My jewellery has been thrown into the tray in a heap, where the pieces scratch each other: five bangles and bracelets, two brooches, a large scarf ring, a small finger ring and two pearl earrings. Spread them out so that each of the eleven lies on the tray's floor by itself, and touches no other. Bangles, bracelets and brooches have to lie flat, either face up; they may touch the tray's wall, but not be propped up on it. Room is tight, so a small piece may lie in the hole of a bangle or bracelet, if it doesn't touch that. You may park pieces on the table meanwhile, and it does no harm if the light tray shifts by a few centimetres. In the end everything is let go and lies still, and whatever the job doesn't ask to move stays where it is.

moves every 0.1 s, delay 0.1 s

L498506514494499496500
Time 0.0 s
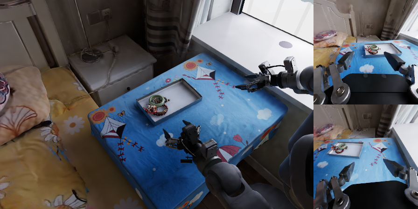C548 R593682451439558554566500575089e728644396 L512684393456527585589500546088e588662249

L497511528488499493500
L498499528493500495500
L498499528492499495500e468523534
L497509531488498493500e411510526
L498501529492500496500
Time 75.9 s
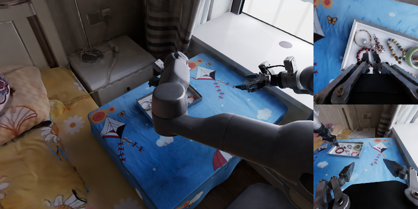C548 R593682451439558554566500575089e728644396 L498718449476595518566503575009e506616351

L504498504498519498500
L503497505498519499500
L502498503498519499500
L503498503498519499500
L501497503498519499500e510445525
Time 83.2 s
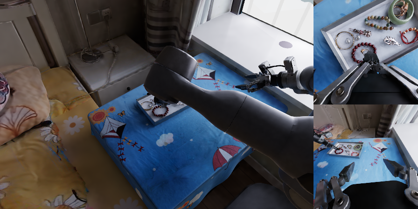C548 R593682451439558554566500575089e728644396 L506722444501593536600496508003e504587352

L499511494
L498510495
L498510495
L497509496
L498506497
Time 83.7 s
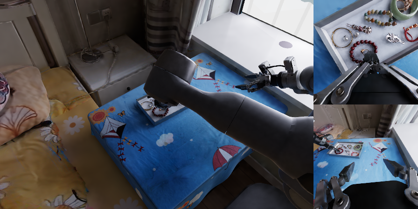C548 R593682451439558554566500575089e728644396 L507725443501594535600496508003e504589352

L498503498
L499502498
L499502498
L499502498
L499502498
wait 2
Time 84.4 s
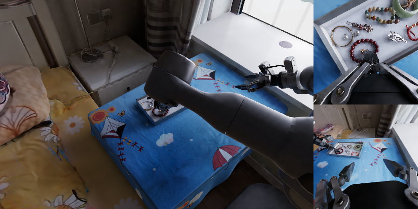C548 R593682451439558554566500575089e728644396 L506726442500594535600496508003e504589352

hold
hold
L500500500500500500514
L500500500500500500507
L500500500500500500505
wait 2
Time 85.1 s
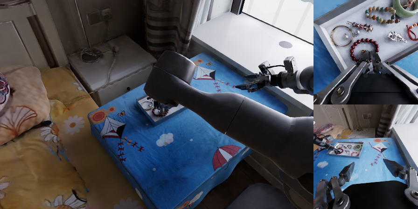C548 R593682451439558554566500575089e728644396 L506726442500594535600497508010e504589352

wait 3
L500490499
L500481497
L506468500500499501500
L513461503500498501500
L525466511502495500500
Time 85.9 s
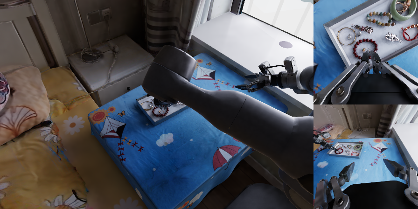C548 R593682451439558554566500575089e728644396 L506719441499594534600498510010e504584350

L530475515502491501500e502492501
L532484513501492500500
L536485515501493500500
L531486515502491501500
L531486516502492500500
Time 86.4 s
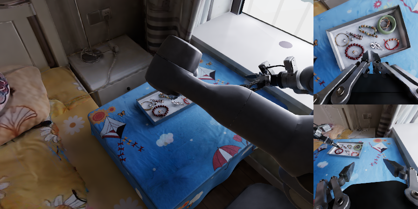C548 R593682451439558554566500575089e728644396 L519708447491593536597499525010e505580352

L520491510501496500500e501508504
L515492508501497501500e499510502
L516494506500496500500
L518493507501496499500
L514494508501497500500e500510503
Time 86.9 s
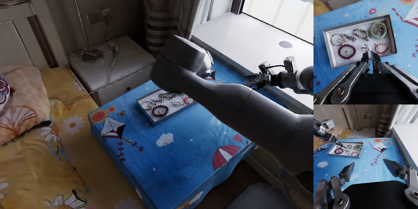C548 R593682451439558554566500575089e728644396 L527704452487592536594500534010e507582356

L510496505500498500500e498513500
L511497504500498499500
L507496504501497500500
L507496504
L509496504500498500500e498513500
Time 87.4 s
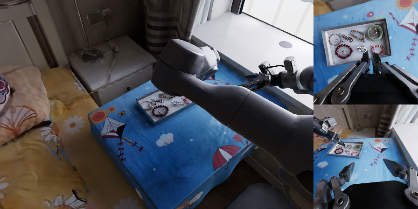C548 R593682451439558554566500575089e728644396 L531703454485592537592500539010e508586357

L508497503e497515498
L507498502
hold
hold
hold
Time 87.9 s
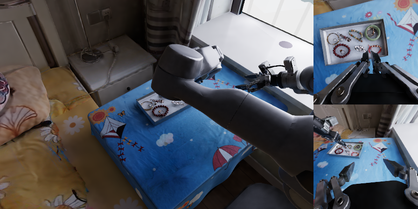C548 R593682451439558554566500575089e728644396 L534702455484592536592500540010e508590357

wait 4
L498508513501503500506
L496516526502507500506
L495515521501505500505
L493515518501504501500e505519507
L495514521501505501500e506521508
L499516520501504499500
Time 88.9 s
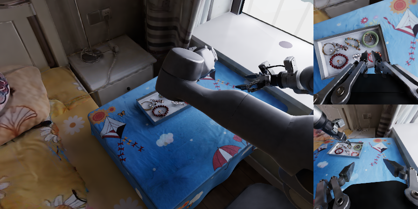C548 R593682451439558554566500575089e728644396 L532707465487591540595500531015e510594361

L498508513
L497506511501502500500
L498507511501503501500
L498509510500503501500
L498508507
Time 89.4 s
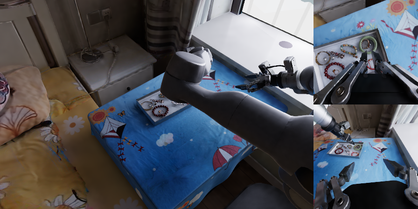C548 R593682451439558554566500575089e728644396 L531711472489590542597499526015e513599364

L497506507500501500500
L498506506501502500500
L498506506
L499506506500502500500
L500504505
